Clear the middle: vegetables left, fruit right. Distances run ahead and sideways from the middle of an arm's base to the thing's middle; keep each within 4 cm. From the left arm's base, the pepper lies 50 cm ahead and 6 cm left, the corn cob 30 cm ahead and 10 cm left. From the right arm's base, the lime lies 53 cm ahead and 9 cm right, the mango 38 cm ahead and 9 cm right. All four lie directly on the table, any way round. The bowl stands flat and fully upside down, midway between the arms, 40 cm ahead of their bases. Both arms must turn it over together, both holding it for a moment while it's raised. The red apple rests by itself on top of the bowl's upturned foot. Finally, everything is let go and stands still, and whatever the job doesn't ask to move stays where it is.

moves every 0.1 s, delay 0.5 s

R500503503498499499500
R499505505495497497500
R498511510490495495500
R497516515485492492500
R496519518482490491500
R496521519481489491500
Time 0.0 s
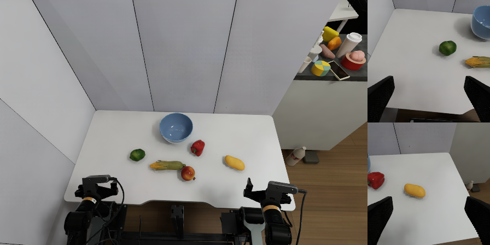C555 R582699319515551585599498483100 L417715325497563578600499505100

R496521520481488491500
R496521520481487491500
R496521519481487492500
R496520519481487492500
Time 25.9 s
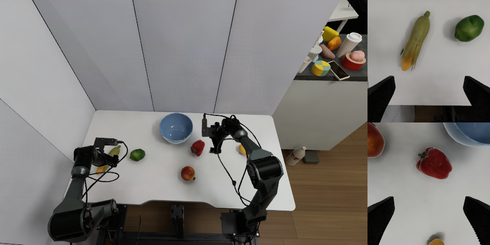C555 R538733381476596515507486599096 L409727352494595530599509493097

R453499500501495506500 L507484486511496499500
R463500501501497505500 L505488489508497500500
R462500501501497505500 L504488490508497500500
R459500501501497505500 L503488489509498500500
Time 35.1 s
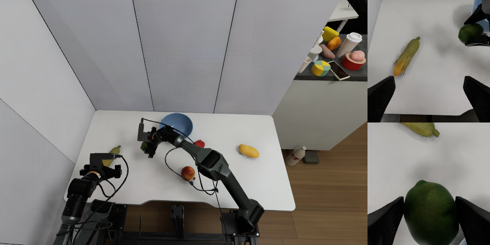C555 R453743383450585516506484599069 L420712340499577564600502498097

R535486515501514499500 L518506511497508502500
R525488512501511500500 L513504509498506501500
R527489514502511500500 L515505509498506501500
R532491514502512500500 L518506510497507502500
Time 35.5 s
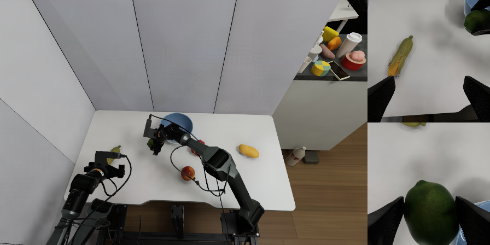C555 R462738385454586522517485597069 L424714342504579561599503489097

R537491516502514500500 L522507511496508503500
R526492513502511501500 L516505510498505503500
R528493514502512501500 L518506511498505503500
R531495515502512500500 L522508512498506504500
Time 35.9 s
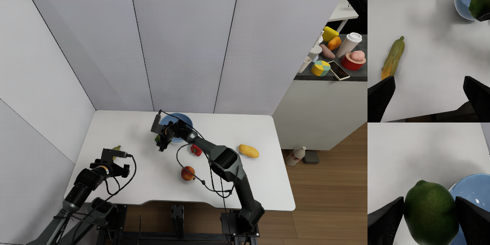C555 R473734388460587528531484594069 L429715344508582557598504481097

R537495516502514500500 L526509514497507504500
R526496513502510501500 L519506511499505503500
R527497514502511501500 L520507511499504503500
R531498515502512500500 L523508511499504504500
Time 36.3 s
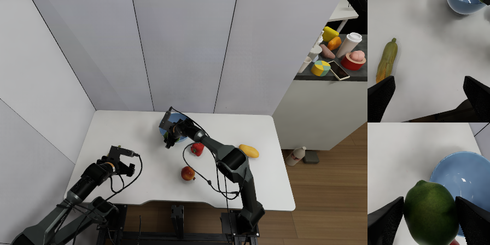C555 R485731392465587534543483589069 L435717346509584553596507473097

R537498516502514500500 L528510514499505504500
R526498513502510500500 L521507511500503503500
R527499513502511501500 L521508511501503502500
R531499514503512501500 L524509511501502503500
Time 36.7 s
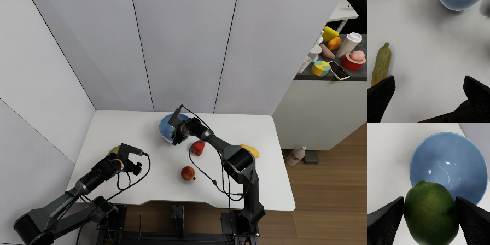C555 R496730395471588538555483582069 L441720349508586550594510466097

R537500516503514501500 L528510513501503503500
R526499513503510501500 L521507510501502502500
R527498514503511501500 L521508510502502501500
R531499514503512501500 L523509511502501502500
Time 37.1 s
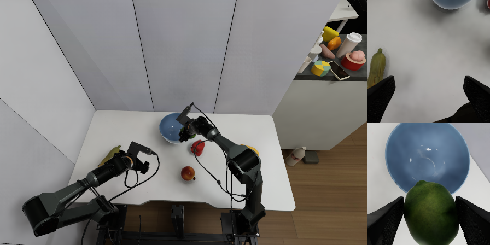C555 R507730398478588542566482573069 L449723352506587548591515462097

R536499516503514501500 L528511513502502502500
R541499518504515501500 L530511514503501501500
R541499518504515501500 L531511514504501500500
R540499517504515501500 L530511514504501500500
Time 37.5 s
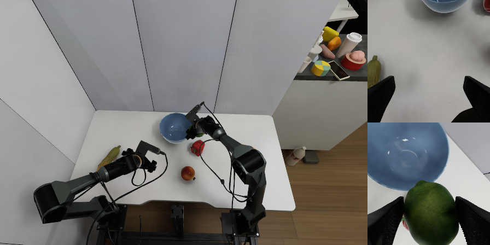C555 R519730402485587546576481562069 L456726355504587549590518460097

R540500517504515501500 L530511514504501499500
R540502517504515501500 L530511514504501499500
R540503517504515501500 L530511513504500498500
R526502512503510501500 L521508509
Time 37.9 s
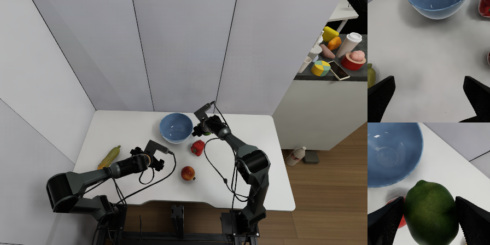C555 R533730406493586550585480548069 L466729359503586552589522459097

R526505513503509500500 L520508509502500498500
R530508514502510500500 L522509510502500498500
R535511516502513500500 L527510511503500497500
R527511512502510500500 L520508508502500498500
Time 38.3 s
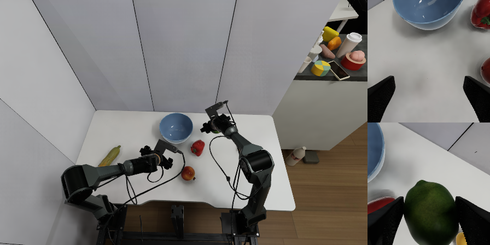C555 R547730410502585553593479530069 L475732363504583556589523460097

R527512513502510501500 L521508508503500497500
R530514515502510501500 L523509510503500497500
R534517516502512501500 L527511511503500496500
R527514514502509500500 L521509508502500497500
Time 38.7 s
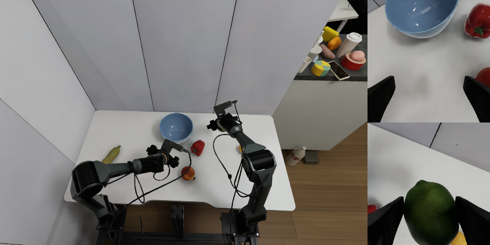C555 R556731413508584554596478520069 L481734366505582558589522461097

R526513515503509500500 L521509508502500496500
R528514518503509500500 L523509510502500495500
R532517520503511501500 L527510511503500494500
R525514516502508501500 L520508508502500496500
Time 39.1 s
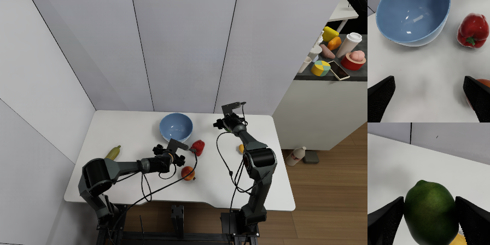C555 R567735415515583553597479506069 L489737369507579560590521462097

R525515515503508501500 L520508508502500496500
R528516517504509501500 L523509510502500495500
R532519519504510501500 L527511511502500494500
R525515516503508500500 L521509508502500495500
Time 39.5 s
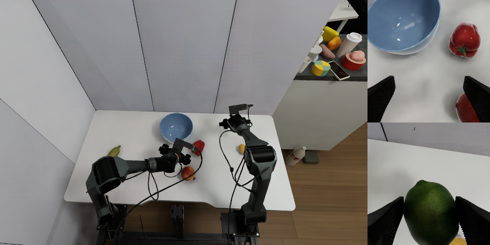C555 R579741418523583551597478492069 L497740373511577563592516463097

R522519515503507500500 L520509507502500495500
R520521514503506500500 L520508508502500495500
R518523514503505501500 L520508508501500495500
R515520512503503500500 L516507506501500496500
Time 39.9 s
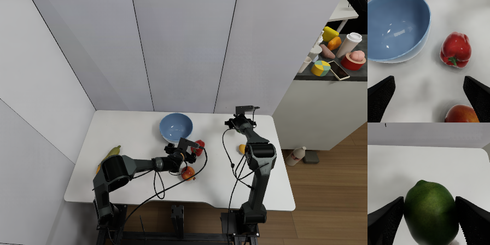C555 R587746421527583549596479482069 L504742375514575565593513464097

R508518510503501500500 L514507505501500496500
R502516509 L513506505501500497500
R498515508 L512506505500501497500
R498514506 L510505504
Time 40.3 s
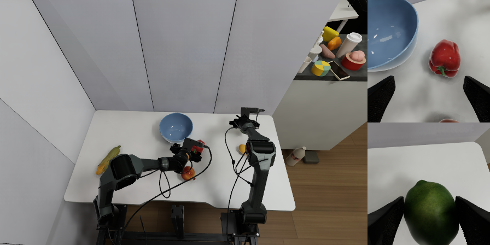C555 R597753423533582547594480471069 L512744378520572566593507465097

R498513504 L508505503500501498500
R498513503 L506505503
R498514502 L505505503501500498500
R498515502 L506504503
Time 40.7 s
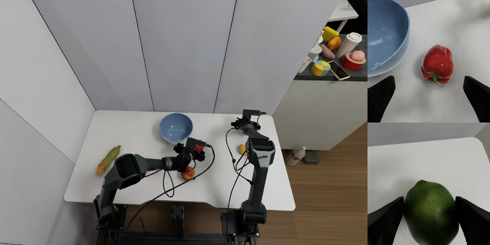C555 R599758425534581548593480469069 L516746380522571567594504465097

R498514501 L505504503
R498511501499499501531 L503503502
R498509500499499501531 L501503501
R498507500499499500519 L500503500
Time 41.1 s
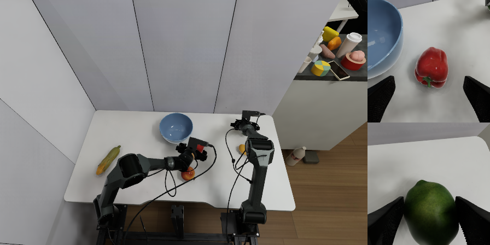C555 R599760426534580549593480469069 L519747380525570567593501464097

R498507501 L500503500
R498507501 L500502500
R498507501 L500502500
R498504501 L500502500
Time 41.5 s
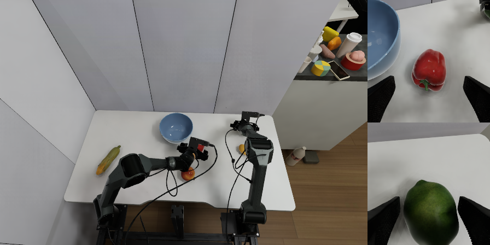C555 R599763426534580549593480468088 L520747381525569568593500464097

R498501502
R498499502
R499499502
R500499502
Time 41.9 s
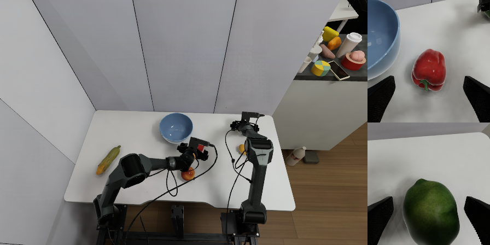C555 R599764425534581548593480469099 L520747381525569567593500464097

hold
hold
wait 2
R497489494 L501503502499500502500
R493479489 L502505504498500504500
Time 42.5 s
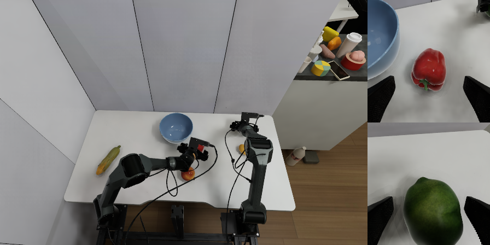C555 R599765426533581549593480469099 L520748381525569567593501464097

R491468483 L504510507496500508500
R488463479 L503514509495500511500
R490472480 L500513508495499510500
R493479482 L497521513496499507500
R494484483 L497528519498498504500
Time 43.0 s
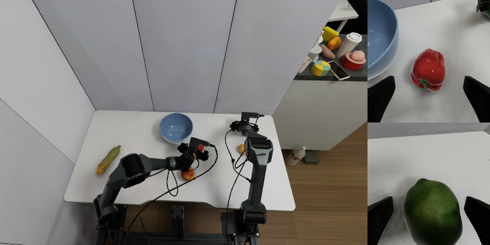C555 R599763426533581549593480469099 L521748381526570567593501463097

R496491486 L498530521499498502500
R498496489 L499527518
R499501491 L501519514
R499502492 L503513512
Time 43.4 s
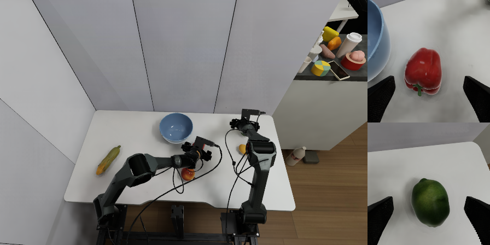C555 R595751422533579551593482469099 L525753383521575563591508460097

R499502493 L502507508500499499460
R499501493 L500502505500499499460
R499501494 L499500503500499499460
R500500496 L499499502500499499460
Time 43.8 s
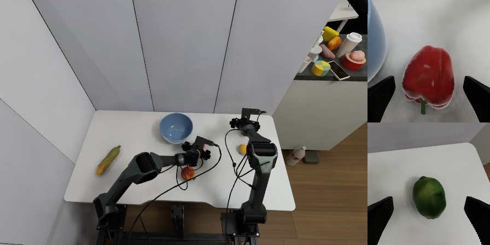C555 R595748420533580551593481469099 L524763389517576563592511462097

L499499502500499499460
L499499502500499499460
L499499502500499500460
L499490502
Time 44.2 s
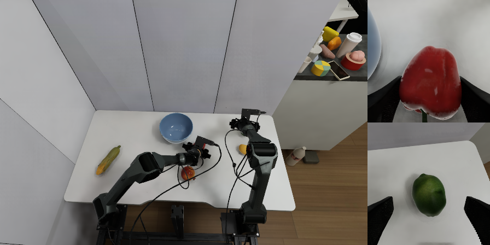C555 R594748419533580550593481469099 L525765390517576563592511462072

L499482501
L499484500
L499480500
L498480500
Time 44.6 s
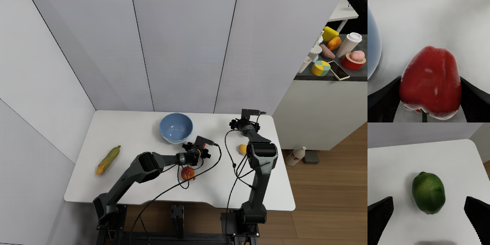C555 R594748419533580549593480469099 L525765391517576563592511463071

L497480500
L497482500
L498484500
L498488500
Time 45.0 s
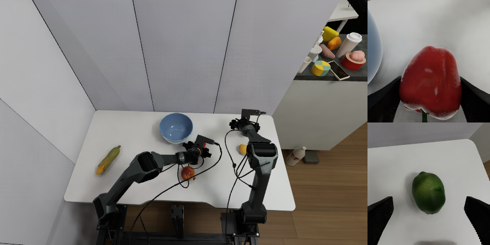C555 R594748419533580549593480469099 L525761391518576563592510461071

L498488499
L498488499
L498486499
L498487499
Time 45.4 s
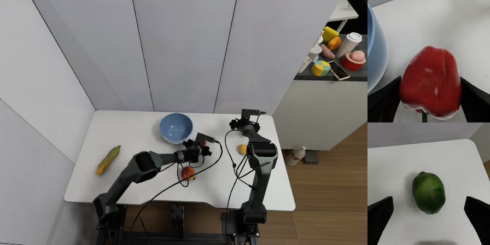C555 R594748419533580549593480469099 L525757391518576563592510462071

L498490499
L499493499
L499494499
L498495499
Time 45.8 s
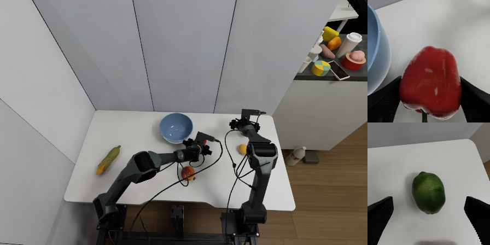C555 R594748419533580549593480469099 L525755391518576563592510462071

L499496499
L499497500
hold
hold
